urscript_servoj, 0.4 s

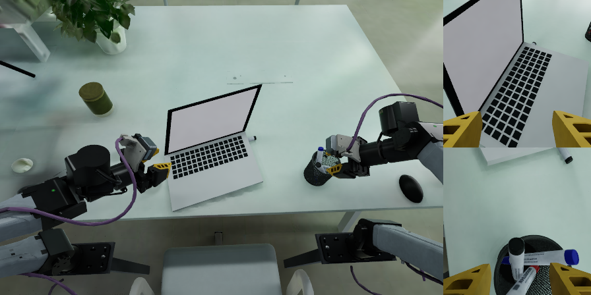R joints -6 64 48 -62 -35 -85, 208 -327 148, 23 55 -80, 97 -17 16, 40. L joints -50 57 27 7 0 -1, 216 139 181, 59 -71 -40, -77 -64 1, 50. Camera -71 -2 720, 50 -3 -86, -4 -100 1
servoj([-0.1064, 1.1119, 0.8385, -1.0835, -0.6068, -1.4820]) # right
rq_move(145) # right
servoj([-0.8770, 0.9986, 0.4742, 0.1184, 0.0005, -0.0121]) # left
rq_move(119) # left

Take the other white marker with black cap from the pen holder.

servoj([-0.0907, 1.1164, 0.8219, -1.0350, -0.6015, -1.4773]) # right
rq_move(144) # right
servoj([-0.8918, 0.9664, 0.4584, 0.2013, -0.0988, -0.0324]) # left
rq_move(118) # left
